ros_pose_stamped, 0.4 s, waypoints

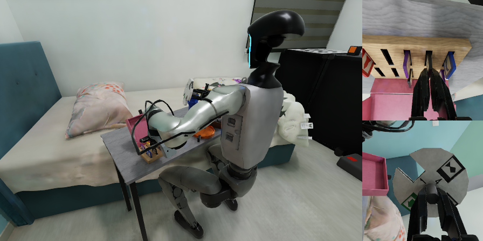R 234 67 326, 23 92 31, -1 -32 95, 15. L 228 283 128, 34 2 -94, -10 99 -2, 4. Camera -272 501 563, 70 -51 -49, -59 -81 0
right_pose: {position: {x: 0.2341, y: 0.0674, z: 0.3263}, orientation: {x: 0.091, y: 0.580, z: 0.807, w: 0.070}}
right_gripper: {position: 0.0149}
left_pose: {position: {x: 0.2277, y: 0.2828, z: 0.1280}, orientation: {x: -0.051, y: 0.983, z: 0.001, w: 0.175}}
left_gripper: {position: 0.0037}

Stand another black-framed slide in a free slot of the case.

right_pose: {position: {x: 0.2341, y: 0.0674, z: 0.3263}, orientation: {x: 0.092, y: 0.580, z: 0.807, w: 0.070}}
right_gripper: {position: 0.0000}
left_pose: {position: {x: 0.2264, y: 0.2812, z: 0.1235}, orientation: {x: -0.053, y: 0.983, z: 0.002, w: 0.176}}
left_gripper: {position: 0.0204}
